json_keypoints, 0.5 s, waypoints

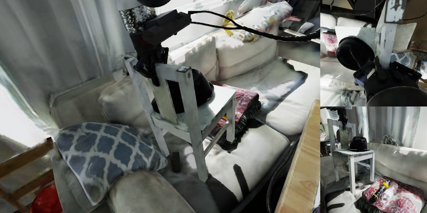R 587 253 530, -20 -8 -98, 0 100 -8, 18. Camera 272 573 842, 51 -51 -69, -75 -66 -6
{"arm": {"points": [611.5, 261.8, 647.4, 587.3, 233.6, 531.7, 587.4, 271.6, 528.7]}}

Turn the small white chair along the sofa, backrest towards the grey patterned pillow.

{"arm": {"points": [617.8, 268.6, 585.8, 597.4, 245.1, 469.5, 597.1, 265.1, 467.2]}}
